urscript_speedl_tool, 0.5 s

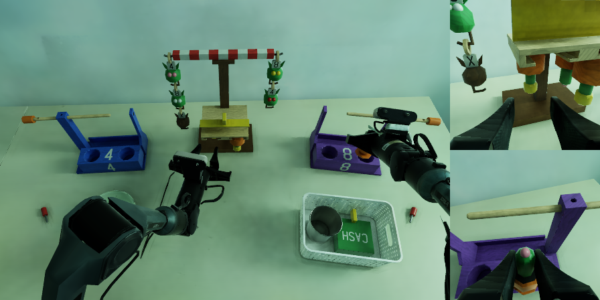R 373 620 458, 13 62 77, 98 4 -19, 21. L -61 670 453, 23 14 96, 97 0 -23, 43. Camera 766, -1 83 56, 100 2 0

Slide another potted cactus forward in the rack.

speedl(in_tool([-0.004, 0.012, 0.014, -0.01, -0.02, -0.03]), a=5) # right
rq_move(228) # right
speedl(in_tool([0.001, 0.000, 0.001, 0.00, 0.00, 0.00]), a=5) # left
rq_move(148) # left
